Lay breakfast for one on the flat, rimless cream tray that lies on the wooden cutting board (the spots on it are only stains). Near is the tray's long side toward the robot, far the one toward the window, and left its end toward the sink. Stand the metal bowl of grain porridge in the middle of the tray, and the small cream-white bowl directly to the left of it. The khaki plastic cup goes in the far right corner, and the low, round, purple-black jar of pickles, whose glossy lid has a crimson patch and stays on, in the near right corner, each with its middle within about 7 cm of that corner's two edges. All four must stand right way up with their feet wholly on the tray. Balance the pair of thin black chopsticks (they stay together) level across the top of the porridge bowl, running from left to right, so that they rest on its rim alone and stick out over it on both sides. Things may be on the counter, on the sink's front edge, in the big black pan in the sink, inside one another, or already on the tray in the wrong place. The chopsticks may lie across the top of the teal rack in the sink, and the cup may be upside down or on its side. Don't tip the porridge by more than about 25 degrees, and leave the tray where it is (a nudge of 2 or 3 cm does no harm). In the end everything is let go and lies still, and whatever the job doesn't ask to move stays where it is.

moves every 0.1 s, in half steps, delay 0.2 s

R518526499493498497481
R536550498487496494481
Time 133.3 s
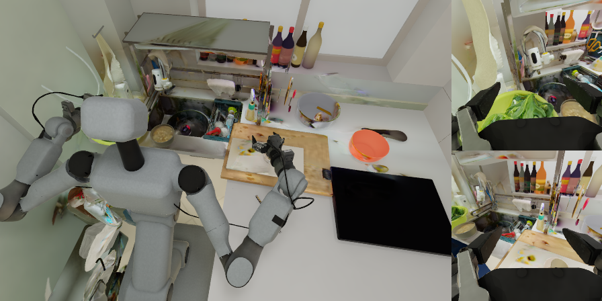C555 R535705417477525594597502523101e505724279 L350704475540526588591501459100e284715329

R558578497477492492487e543420497
R570598495471490492500e557404505
R577612492466492492500
R577608492469492491500
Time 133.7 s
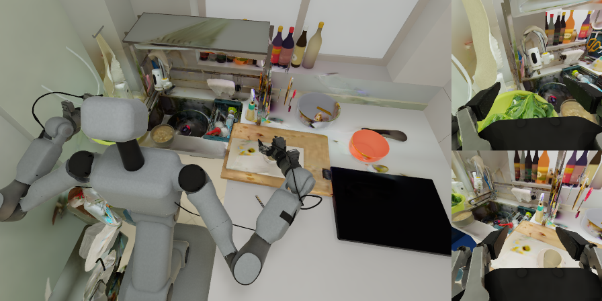C555 R543716417474537589596499528082e511716280 L350704475540526588591501459100e284715329

R572594494471494492500
R565586495475494493500
R550568495481494494500
R542554494485496496500e530468526
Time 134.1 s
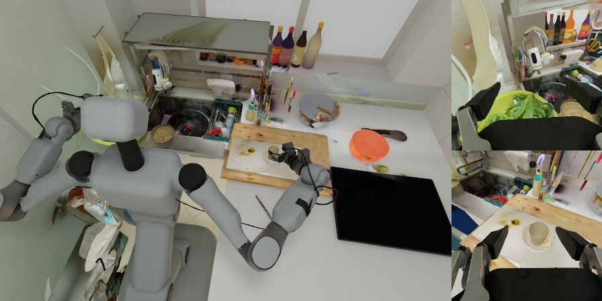C555 R557737416472557577594499535082e523704286 L350704475540526588591501459100e284715329

R523528497493498497500e516476513
R508512497
hold
hold
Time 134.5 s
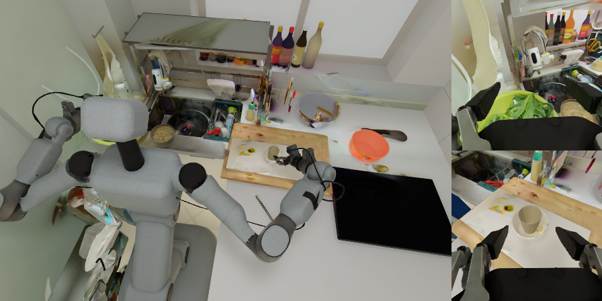C555 R564745415472564571593499537082e529699291 L350704475540526588591501459100e284715329

hold
R491520520
R480538541
R467546556
R468548558499498502500
R477538544
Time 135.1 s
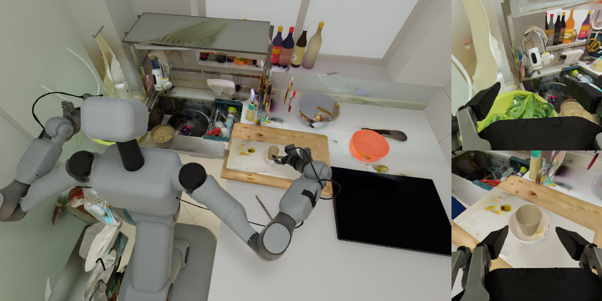C555 R562751420473564572593499536082e530699293 L350704475540526588591501459100e284715329

R480526531
R490512518500500500460
R492504508500500500460
R497498503502500501460
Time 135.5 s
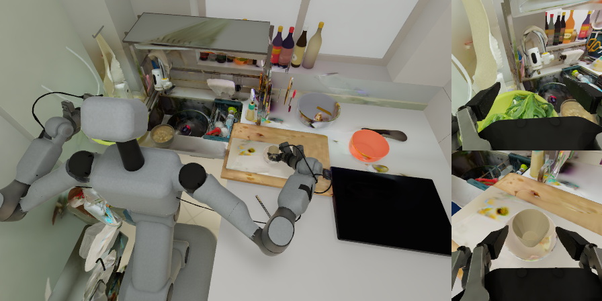C555 R559758428472564571593500536077e534700297 L350704475540526588591501459100e284715329

R497498501502498501460
R498500499500500500460
R500500500500500500460
hold
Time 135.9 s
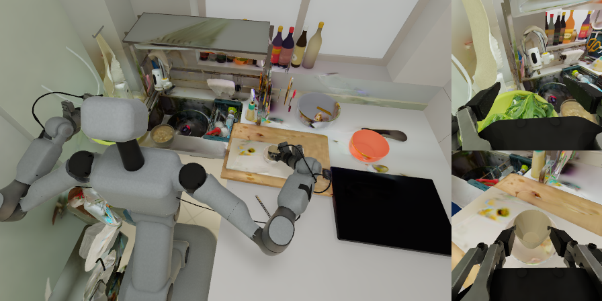C555 R558758429472564572593500537057e534700298 L350704475540526588591501459100e284715329

R500470500
R500440500
R503398503
R501374503
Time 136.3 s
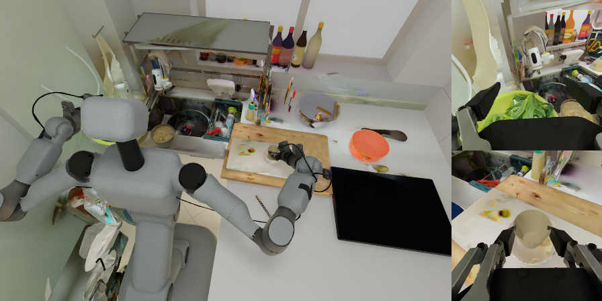C555 R558754429471564571593501537057e534700298 L350704475540526588591501459100e284715329

R515386506502504496490
R525410508501508498490
R547458512500510500490e513474514
R572494515501512498490e515470520
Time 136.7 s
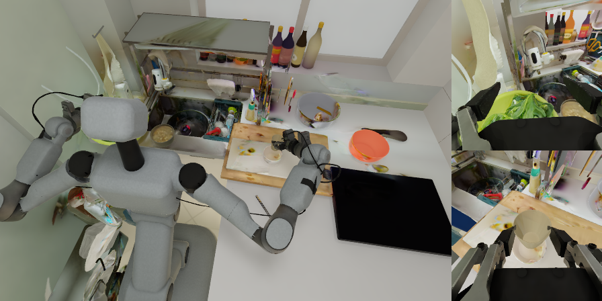C555 R560733429473564572594501534057e534699298 L350704475540526588591501459100e284715329

R594544514498516499490
R605566519500518500490
R602588515499520502490
R598590516499520502490
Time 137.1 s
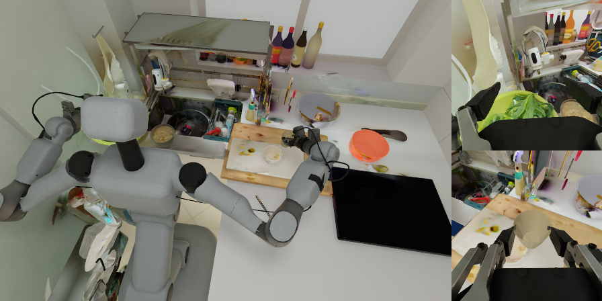C555 R575734432481564575597499526057e538695303 L350704475540526588591501459100e284715329

R576586511497516501490
R555580508498512499490
R527560503500506500490
R510544498
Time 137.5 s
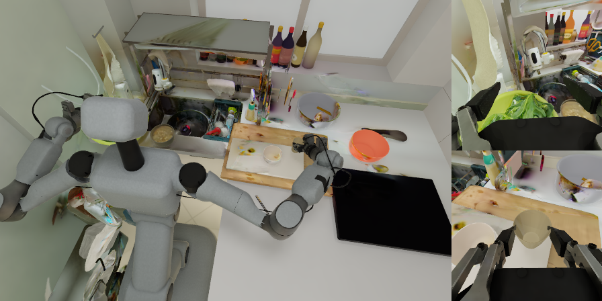C555 R592751436490564576599500513057e542695309 L350704475540526588591501459100e284715329

R504526500
R501518503
R499506502
R497504501
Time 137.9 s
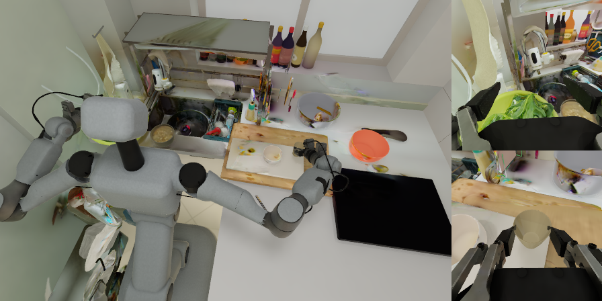C555 R595759436491564577599500512057e543695312 L350704475540526588591501459100e284715329

R498504499
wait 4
R500502500498500499525
R498502499498500499525
R501480477500500500521
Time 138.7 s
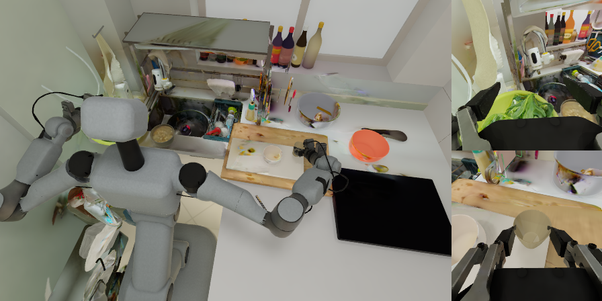C555 R595759436491564577599500512058e543695311 L350704475540526588591501459100e284715329

R504458454500500500506
R491440440495486496481
R467432445489468491481
R440432461486460487467
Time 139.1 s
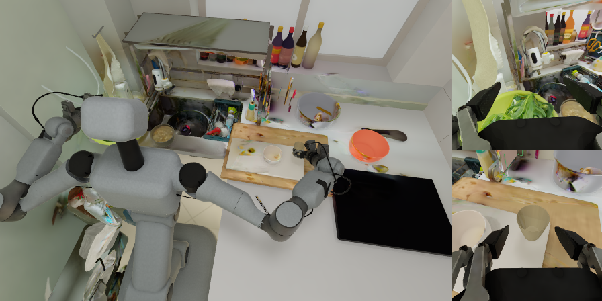C555 R594755429489566575599500515077e541695308 L350704475540526588591501459100e284715329

R420442472486456487477
R398474478484450487481
R393502480483448484491
R396528484482450486500
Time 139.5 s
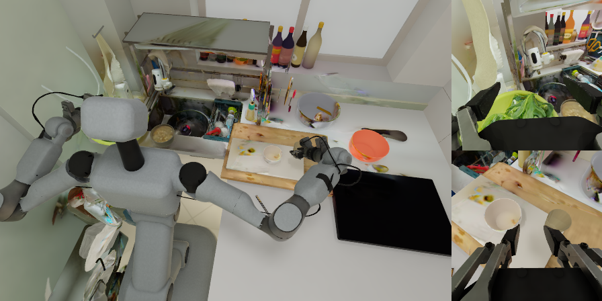C555 R580745420474575561590496544042e540692307 L350704475540526588591501459100e284715329

R406540486483454488500
R428540486486464492500
R443532491490472493500
R470518494495486496500
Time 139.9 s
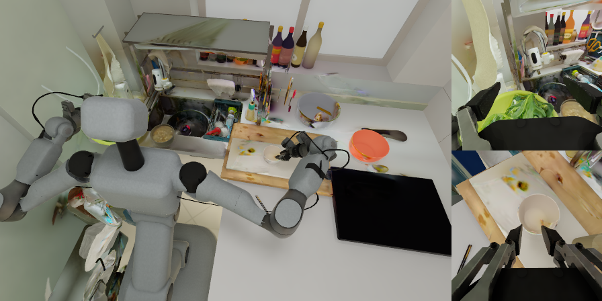C555 R560752416464584540569496572036e541690309 L350704475540526588591501459100e284715329

R489506500e501510503
Re500510500
R501496503
R502496501
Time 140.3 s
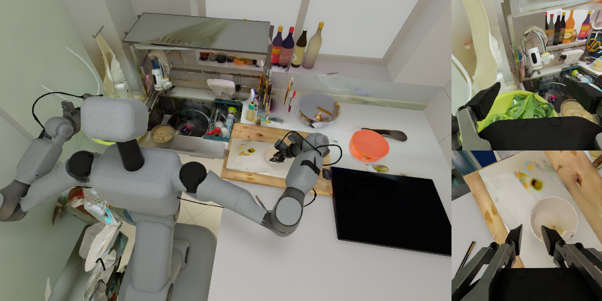C555 R555755414463587533562497578036e542691310 L350704475540526588591501459100e284715329

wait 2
R489526511
R477554523
R471558518
R474546515
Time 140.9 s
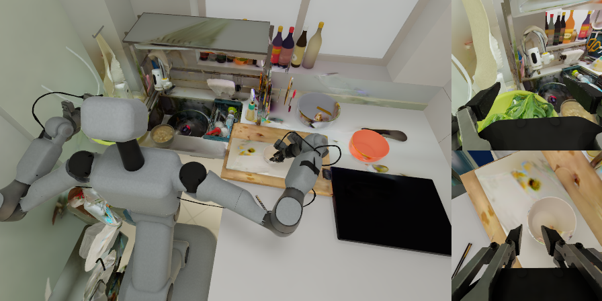C555 R554758416464586535563495577036e542691310 L350704475540526588591501459100e284715329

R486524507499498502464
R491510501499498502464
R497502501500498500477e500512500
R498502499500498500495e500512500
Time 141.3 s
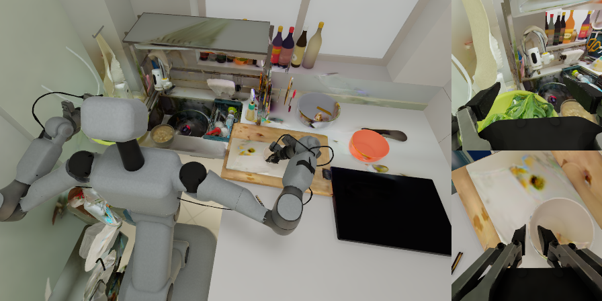C555 R550765419463586534562496578015e543691312 L350704475540526588591501459100e284715329

R497502501500500500495
R500502500500500500495
hold
R491480501
